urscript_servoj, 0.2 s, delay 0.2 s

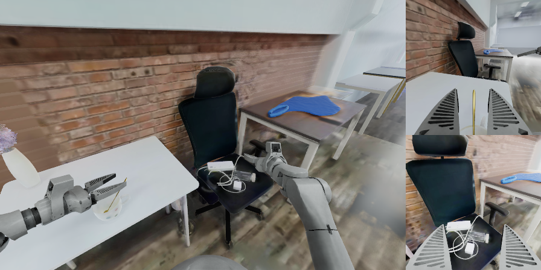R joints -72 -1 1 -117 1 -50 0, 534 -236 131, 91 0 -42, -1 -100 0, 119. L joints 96 36 -28 -88 -31 -2 -58, 356 388 136, 80 -55 -24, -57 -82 -1, 69. Base. Camera -121 27 637, 86 2 -51, 2 -100 0
servoj([-1.2569, -0.0093, 0.0104, -2.0421, 0.0144, -0.8739, -0.0011]) # right
rq_move(2) # right
servoj([1.6715, 0.6257, -0.4958, -1.5373, -0.5374, -0.0372, -1.0083]) # left
rq_move(108) # left
set_base([0.000, 0.000, 0.0000])

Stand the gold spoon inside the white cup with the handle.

servoj([1.7196, 0.6334, -0.5472, -1.5766, -0.5641, -0.0170, -1.0234]) # left
rq_move(101) # left
set_base([0.000, 0.000, 0.0005])
